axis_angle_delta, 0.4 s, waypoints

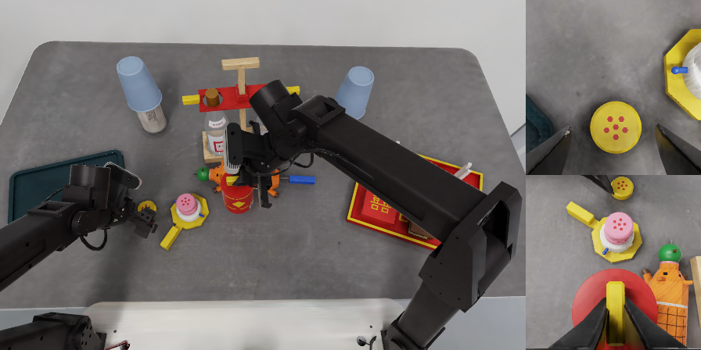R 289 17 164, -5 56 -83, 100 9 0, 12. L 279 240 37, 43 -22 -88, -48 -88 -2, 63. Camera -2 -12 747, 46 -3 -89, -1 -100 3

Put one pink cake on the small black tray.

right position: 0.0 0.0 0.0; rotation: -0.51 0.60 0.62 0.1; gripper: 0.0
left position: -0.6 -7.9 5.1; rotation: -0.23 0.94 -0.26 1.6; gripper: 6.4
